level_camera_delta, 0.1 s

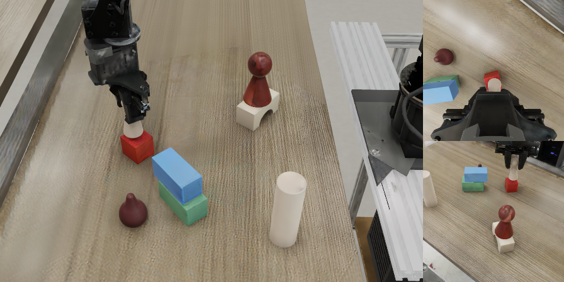R -96 377 458, -2 100 0, -50 -1 87, 20. Camera 460, 0 69 72, 100 0 0

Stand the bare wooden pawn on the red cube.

R502506497500500499493
